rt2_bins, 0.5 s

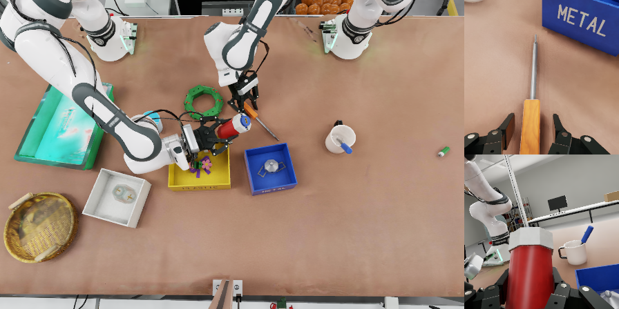R 475 21 186, -37 93 -3, 91 35 -23, 53. L 327 91 25, 46 39 -80, 65 -76 1, 49. Camera 860 33 1039, -32 -1 -95, 0 100 -1

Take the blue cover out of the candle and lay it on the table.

0 128 128 128 128 128 128 218 122 126 190 110 180 124 88
